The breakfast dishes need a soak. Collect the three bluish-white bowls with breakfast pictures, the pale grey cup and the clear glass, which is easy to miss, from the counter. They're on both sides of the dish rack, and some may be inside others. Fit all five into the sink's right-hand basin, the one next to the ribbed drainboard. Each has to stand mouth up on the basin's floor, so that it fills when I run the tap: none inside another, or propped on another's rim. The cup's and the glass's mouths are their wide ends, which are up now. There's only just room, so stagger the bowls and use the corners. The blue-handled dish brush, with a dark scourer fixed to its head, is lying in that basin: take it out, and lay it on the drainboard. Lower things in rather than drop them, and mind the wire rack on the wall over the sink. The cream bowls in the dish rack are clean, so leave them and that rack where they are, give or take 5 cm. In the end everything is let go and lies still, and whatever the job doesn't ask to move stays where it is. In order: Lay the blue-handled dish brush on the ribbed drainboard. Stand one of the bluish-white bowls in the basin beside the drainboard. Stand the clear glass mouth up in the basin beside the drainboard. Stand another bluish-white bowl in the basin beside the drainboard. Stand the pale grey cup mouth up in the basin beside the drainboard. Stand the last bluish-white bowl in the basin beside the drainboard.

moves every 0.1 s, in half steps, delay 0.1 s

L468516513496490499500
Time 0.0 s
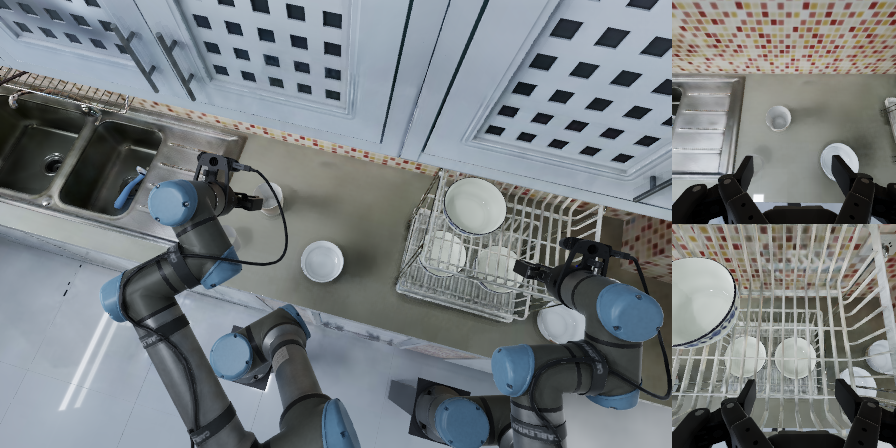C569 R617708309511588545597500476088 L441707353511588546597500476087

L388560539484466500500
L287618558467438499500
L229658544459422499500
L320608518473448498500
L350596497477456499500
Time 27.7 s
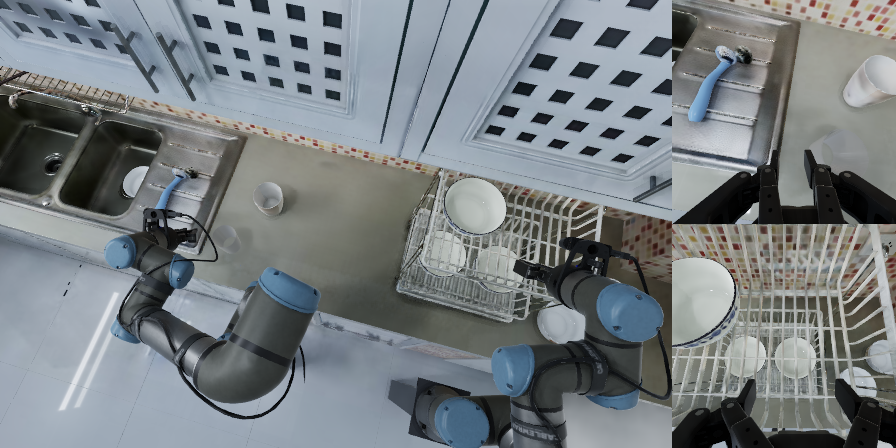C569 R617708309511588545597500476088 L389777352515586549599491487031

L559524479506516507500
L536516488505510503500
L515508495
L504504499
hold
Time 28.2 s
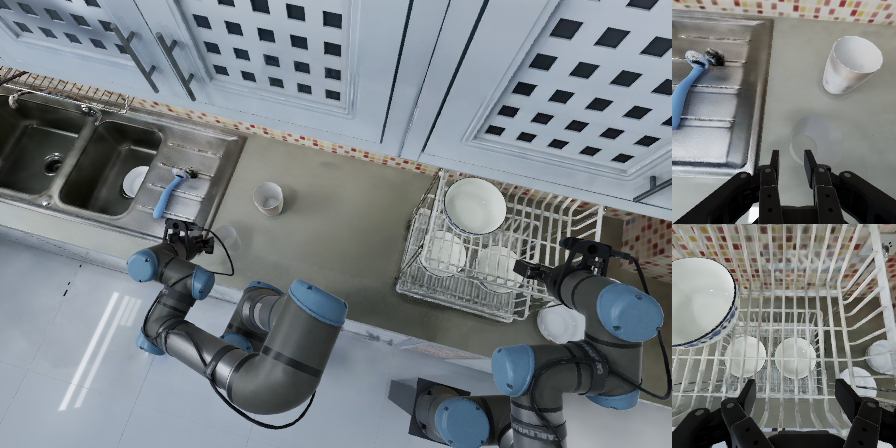C569 R617708309511588545597500476088 L397780349516585551598495479031

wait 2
L504508509
L508514519
L510520526
L508516519
L508514519
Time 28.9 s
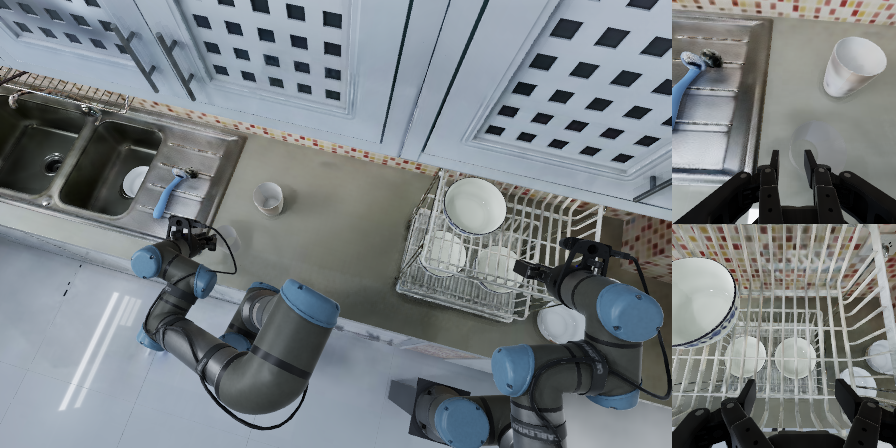C569 R617708309511588545597500476088 L398783353516585551598494479031

L509514521
L510520526
L506516519
L505520511
L503526505
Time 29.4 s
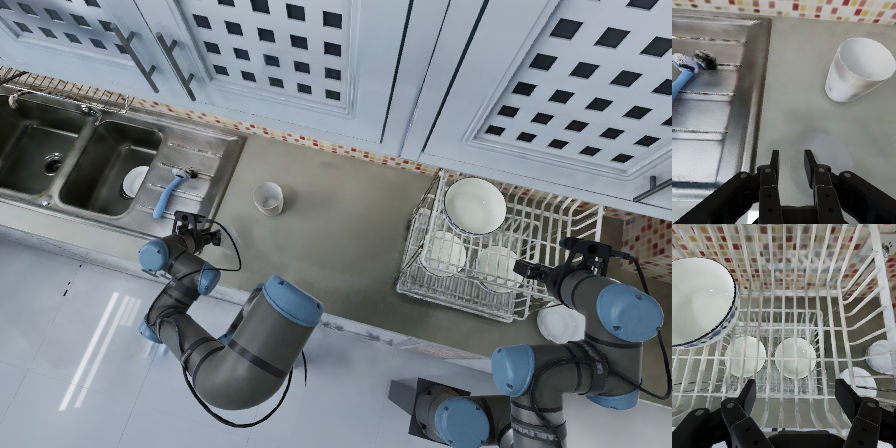C569 R617708309511588545597500476088 L400786357516585551598494479031

L505534505
L503528505
L503522503
L503518503
L502512502500500500468
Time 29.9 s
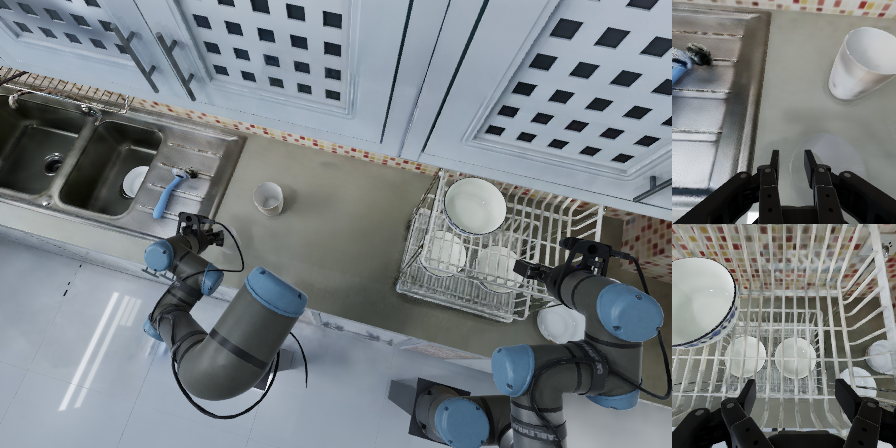C569 R617708309511588545597500476088 L400792358516585551598494479031

L500506500500500500468
L500502500500500500471
L500502500500500500486
L500502500500500500491
L500502500500500500491
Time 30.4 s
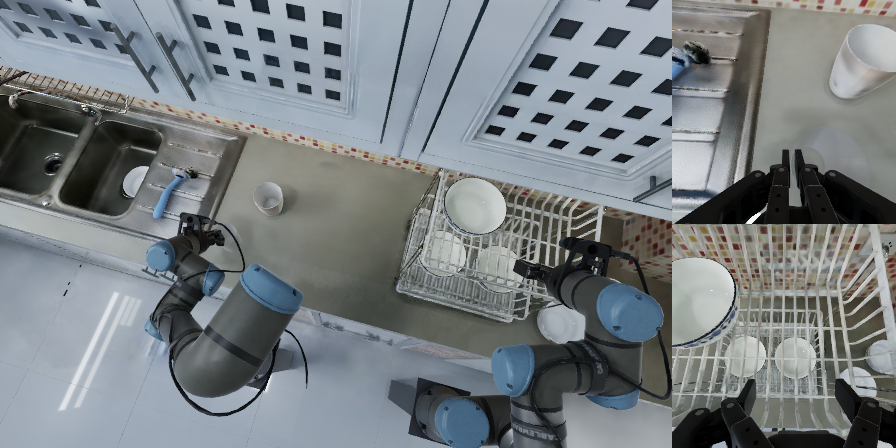C569 R617708309511588545597500476088 L400793359516585551598494479009

L495480503500500500491
L488460509
L463440529500506500491
L444438543500510500491
L432436554500512500491
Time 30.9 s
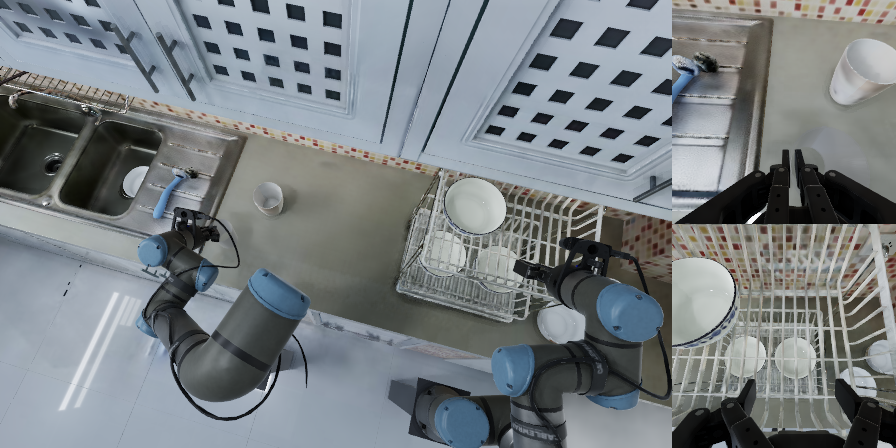C569 R617708309511588545597500476088 L395784363518585550597494476009

L432436554500510500491
L434438554500510500491
L434440554500512500491
L448452542500510500491
L458462534500508500491
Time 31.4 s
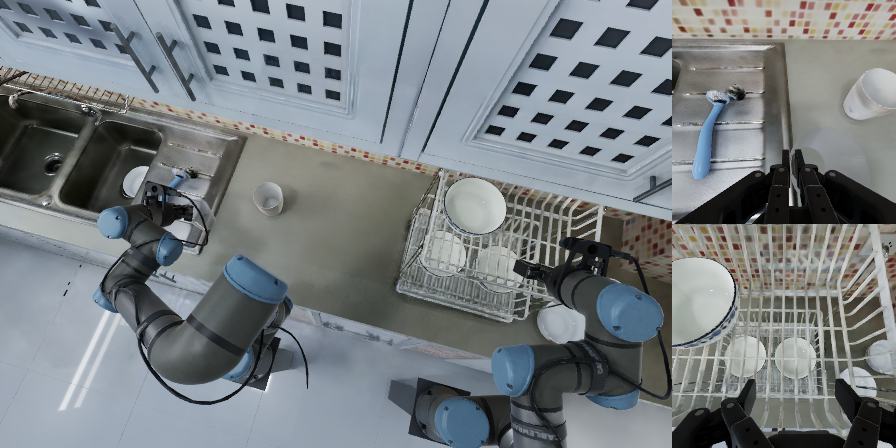C569 R617708309511588545597500476088 L380771374522585548594494468009

L479480517
L490490510
hold
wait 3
L489498507
L457496520500494500491
